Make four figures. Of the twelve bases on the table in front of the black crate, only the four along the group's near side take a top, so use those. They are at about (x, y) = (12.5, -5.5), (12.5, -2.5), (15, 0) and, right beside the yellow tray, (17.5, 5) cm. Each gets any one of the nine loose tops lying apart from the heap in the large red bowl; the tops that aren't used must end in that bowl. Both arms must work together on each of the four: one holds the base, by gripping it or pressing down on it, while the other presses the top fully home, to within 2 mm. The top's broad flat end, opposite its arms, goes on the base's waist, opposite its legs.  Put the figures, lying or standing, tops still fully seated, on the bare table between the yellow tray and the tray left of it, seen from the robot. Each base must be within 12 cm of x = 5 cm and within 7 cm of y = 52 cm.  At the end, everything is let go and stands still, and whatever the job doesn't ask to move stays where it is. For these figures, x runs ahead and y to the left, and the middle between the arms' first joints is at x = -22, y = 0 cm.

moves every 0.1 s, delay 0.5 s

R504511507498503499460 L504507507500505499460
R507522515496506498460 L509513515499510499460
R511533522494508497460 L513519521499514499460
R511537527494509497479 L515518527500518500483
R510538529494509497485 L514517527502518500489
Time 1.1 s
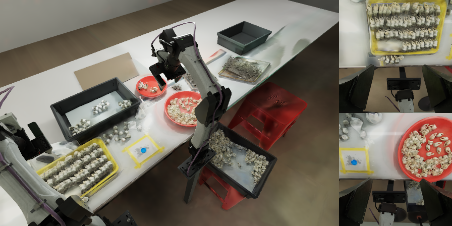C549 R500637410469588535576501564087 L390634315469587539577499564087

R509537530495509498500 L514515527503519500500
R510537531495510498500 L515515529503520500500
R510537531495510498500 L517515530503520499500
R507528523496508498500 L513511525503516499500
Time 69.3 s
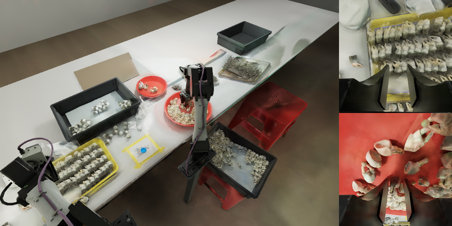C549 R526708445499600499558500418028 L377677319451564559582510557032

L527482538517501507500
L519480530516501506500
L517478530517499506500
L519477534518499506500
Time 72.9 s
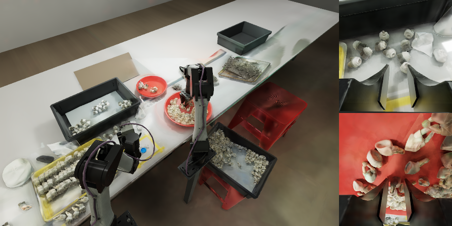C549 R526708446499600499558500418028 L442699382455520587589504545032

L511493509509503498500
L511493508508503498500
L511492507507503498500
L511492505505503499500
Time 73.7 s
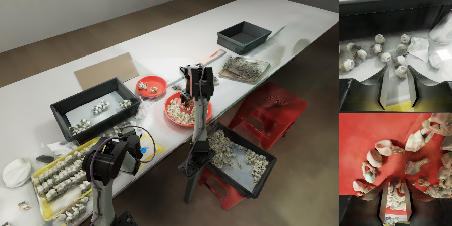C549 R526708446499600499558500418028 L442700384455513588589499545032

L507493504503503499500
L503492504503502499500
L502493504503501499500
L501494503503501499500
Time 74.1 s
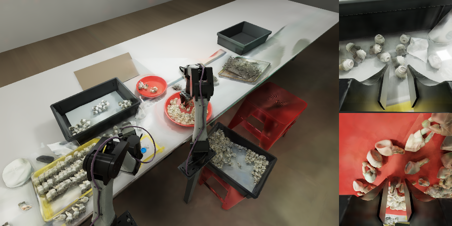C549 R526708446499600499558500418028 L443700385456512589590499544032

L501495502
L501498501
hold
hold
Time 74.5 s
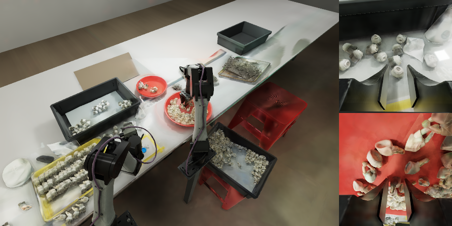C549 R526708446499600499558500418028 L444699385457511589590498544032

hold
hold
hold
hold
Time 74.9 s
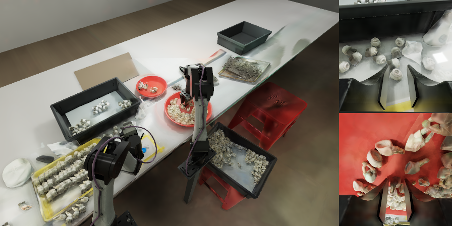C549 R526708446499600499558500418028 L444698386457510590590496544032

hold
L500504500
L501507500498500500500
L501512499497500501500
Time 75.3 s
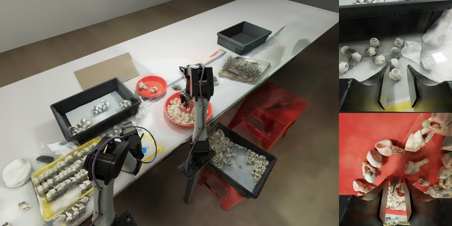C549 R526708446499600499558500418028 L445698386458510590590496543032

L500516498496500501500
L500516498496500501500
L500513499496500501500
L500511499497500501500
L500512499497500501500
L500512499497500501500
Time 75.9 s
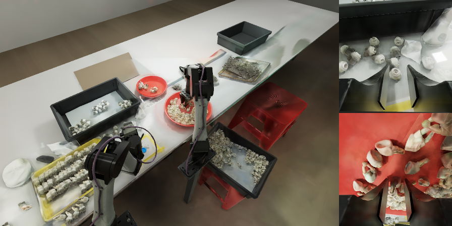C549 R526708446499600499558500418028 L445700385458511590590497543032

L500511499497500501500
L500509499
L500507499
L500506500
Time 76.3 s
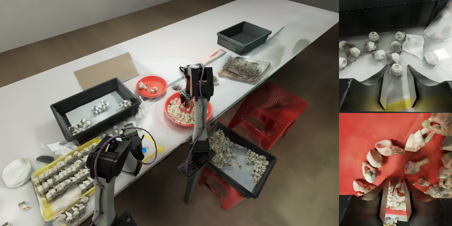C549 R526708446499600499558500418028 L444703385458514590590499543032

L500503500
L500503500
L500503500
L500502500
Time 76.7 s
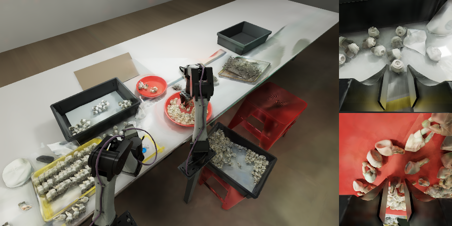C549 R526708446499600499558500418028 L444705384458515589590501543032

L500502500
L500503500
L500502500
L500502499
L500502499
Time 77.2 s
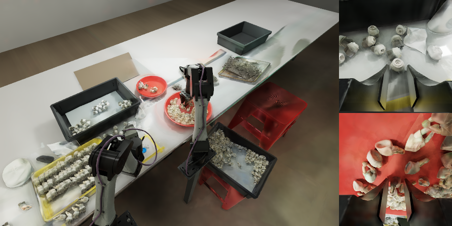C549 R526708446499600499558500418028 L444706384458515589590500543032

L500502499
L500502499
R500500500500499500473 L500502499498500500469
R500500500500499500473 L500502499498500500469
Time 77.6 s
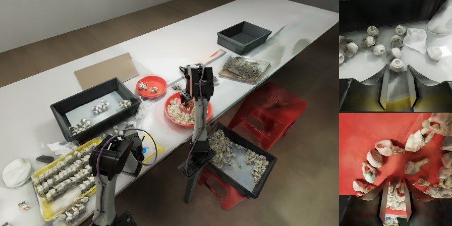C549 R526708446499600499558500418028 L444706385458514589590500543032

R500500500500500500483 L500502499498500500476
R500500500500500500483 L500502499498500500476
R500500500500500500483 L500502499498500500476
R500485503505500500490 L501486501502500499490
R500469507509500500490 L501471504506500498490
R498448507516499502490 L500449504510500499490
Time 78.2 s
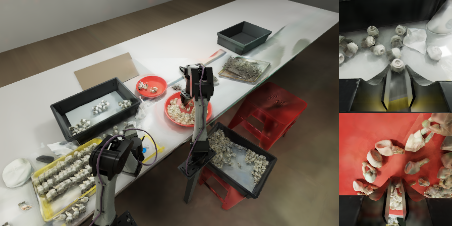C549 R526708446499600499558500418018 L444706385458514589590500543025

R496427508522498504490 L500427506516501499490
R487422496523495510490 L496425501512502507490
R479431482519491515490 L491436494505503515490
R473452470512488518490 L488455489497503520490
R471465469509486520490 L487469486493504523490
R476475475507488517490 L487479488493503519490
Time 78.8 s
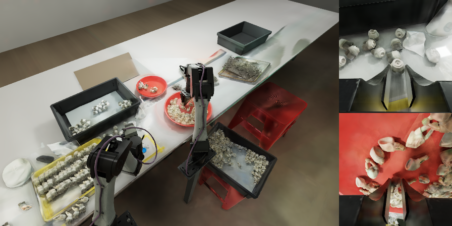C549 R526696448497599511558511419018 L445695386458509590591498542025

R475473475509488517490 L485480487493503520490
R474469475510487518490 L485478487493502521490
R478471478510489516490 L487478488495502518490
R475470477511488517490 L486476488495502518490
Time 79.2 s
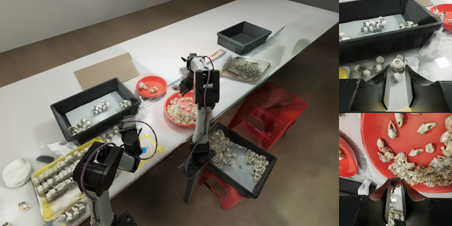C549 R519681440480596521561529426018 L444681385461502592591513539025

R471472473511488519490 L485478488494503519490
R474477475510489517490 L486481488495502517490
R471476476512488518490 L487482488495502518490
R467476476514487519490 L487483488494503519490
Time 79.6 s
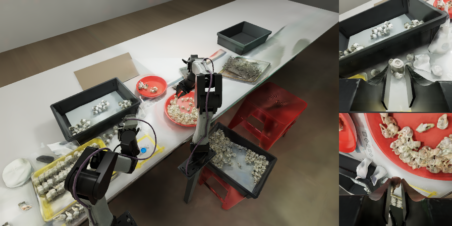C549 R513676434466591522562539433018 L441677383462503593588531535025

R468479478513488517490 L487485488495502517490
R466478476514488518490 L487483488496502517490
R464478476515488519490 L488484488496503518490
R467481477514489518490 L488485488496503517490
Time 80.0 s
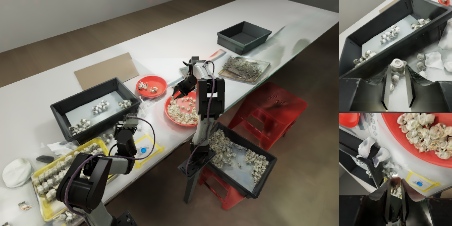C549 R507671425451585521560550438018 L439673381464504593583547530025

R465481476513489519490 L487485488496502518490
R463481476513490521490 L488485489496502518490
R464483476512491520490 L489487489496502517490
R463482475513491521490 L488488489496503518490
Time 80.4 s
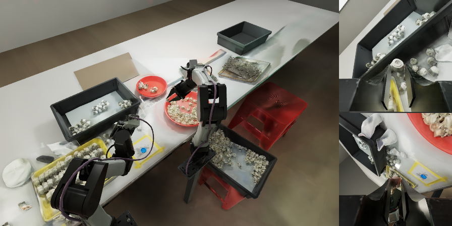C549 R498669417437575519558562447018 L436672378466506594574563523024

R463481477513491521490 L487487488496503518490
R463482476513491521490 L488488488497503518490
R462482476513491522490 L489487489497502518490
R462482476513491523490 L490488489497503518490
